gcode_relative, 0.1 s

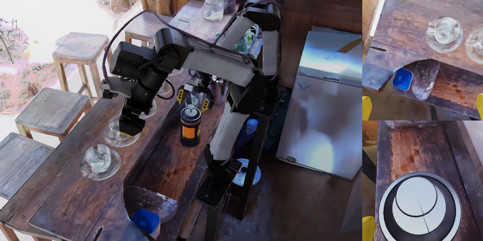R 250 -9 177, -2 78 -62, 100 3 1, 94. L 212 402 478, 42 21 -88, 47 -88 1, 94. Camera -227 858 1080, 37 -60 -71, -85 -52 0

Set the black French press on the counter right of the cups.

T1 G91 G1 X-1.3 Y2.5 Z-8.3 A-0.2 B0.4 C-0.4 S94.4
T2 G91 G1 X0.0 Y0.0 Z0.0 A0.0 B0.0 C0.0 S94.4
